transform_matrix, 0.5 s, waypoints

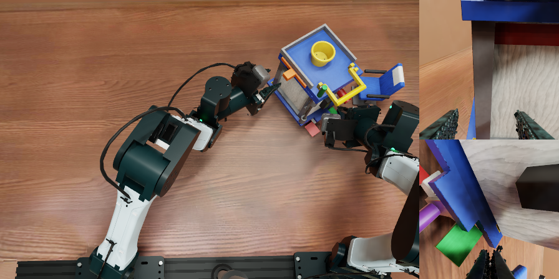R 371 -298 73, 77 23 -60, 62 -3 78, 0. L 446 -120 112, 52 -85 -9, -86 -52 1, 40. Camera 18 46 899, 33 -1 -95, -3 -100 0
right matrix: -0.163 0.619 0.768 0.371 0.973 -0.028 0.229 -0.298 0.163 0.785 -0.598 0.073; gripper: 0.000
left matrix: 0.059 -0.855 0.515 0.446 -0.069 -0.518 -0.852 -0.120 0.996 0.015 -0.090 0.112; gripper: 0.040

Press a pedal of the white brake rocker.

left matrix: 0.049 -0.855 0.516 0.456 -0.059 -0.518 -0.853 -0.131 0.997 0.011 -0.076 0.119; gripper: 0.032
